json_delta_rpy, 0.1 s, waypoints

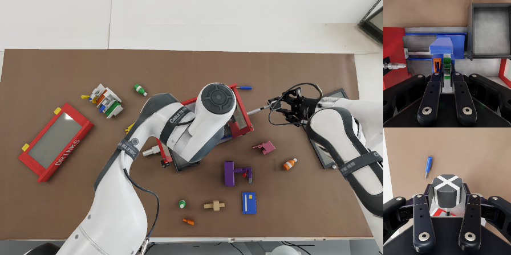R 650 -323 127, 35 41 -84, -83 -27 -48, 44. L 558 -46 143, -3 -1 -100, -34 94 0, 12. Camera 451 20 890, 14 -2 -99, 0 -100 2

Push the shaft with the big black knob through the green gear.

{"right": {"position": {"x": -3.9, "y": 10.5, "z": 1.0}, "rotation": {"roll": -0.5, "pitch": 0.2, "yaw": -0.1}, "grip": 0.04}, "left": {"position": {"x": 0.8, "y": 0.1, "z": -0.1}, "rotation": {"roll": -0.1, "pitch": 0.1, "yaw": 0.3}, "grip": 0.00}}
